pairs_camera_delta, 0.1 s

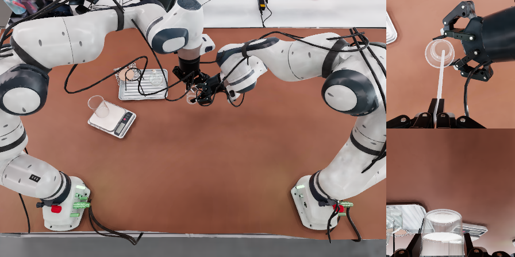R 0 -153 1139, -76 29 58, 2 90 -43, 55. L -17 -170 990, -2 50 86, 95 29 -15, 5. Camera 1105, 0 -43 -90

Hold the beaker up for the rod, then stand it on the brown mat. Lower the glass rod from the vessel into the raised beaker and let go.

R: grip=-40 | L: position x=-2 y=+5 z=+27 rotation rx=+0.2 ry=-0.4 rz=-0.2 grip=-5
